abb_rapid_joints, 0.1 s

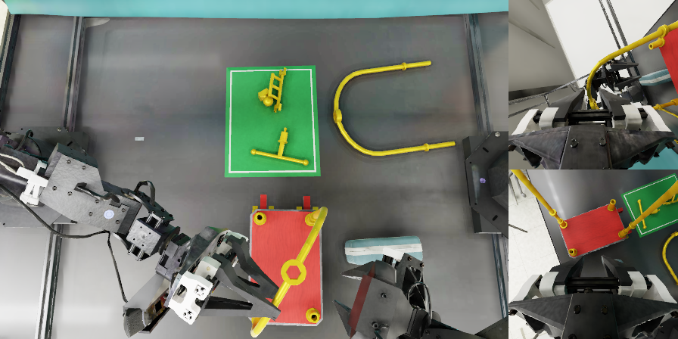R joints 43 4 27 -43 51 90, -188 -113 128, 22 54 -81, 94 -35 2, 35. L joints -18 3 39 18 -42 101, -193 1 261, -49 -87 -1, 36 -19 -91, 29. Camera -134 3 680, 23 5 -97, 2 -100 -4
T_ROB_R: MoveAbsJ [43.3,4.0,27.1,-42.9,51.1,89.5], vmax, fine, tool0;
T_ROB_R: g_MoveTo 35.2;
T_ROB_L: MoveAbsJ [-18.0,2.8,38.6,17.9,-41.9,100.8], vmax, fine, tool0;
T_ROB_L: g_MoveTo 29.5;

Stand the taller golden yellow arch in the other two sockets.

T_ROB_R: g_MoveTo 36.2;
T_ROB_L: MoveAbsJ [-18.1,2.7,38.5,17.4,-42.2,100.9], vmax, fine, tool0;
T_ROB_L: g_MoveTo 30.0;
